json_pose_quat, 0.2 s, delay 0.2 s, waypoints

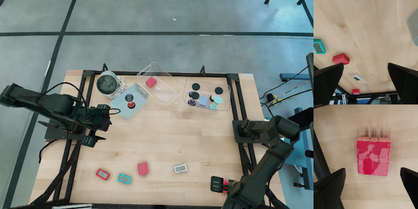R -275 -321 67, 4 -19 -98, 17 97 -18, 65. L -53 251 174, -10 -41 -90, 97 -25 0, 69. Camera -262 24 935, 41 0 -91, 2 -100 1
{"right": {"position": [-0.275, -0.321, 0.067], "rotation": [0.027, 0.086, 0.992, -0.091], "gripper": 0.065}, "left": {"position": [-0.053, 0.251, 0.174], "rotation": [0.135, 0.771, 0.598, -0.172], "gripper": 0.069}}

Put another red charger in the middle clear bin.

{"right": {"position": [-0.275, -0.326, 0.052], "rotation": [0.030, 0.086, 0.992, -0.091], "gripper": 0.066}, "left": {"position": [-0.053, 0.250, 0.174], "rotation": [0.137, 0.770, 0.598, -0.173], "gripper": 0.070}}
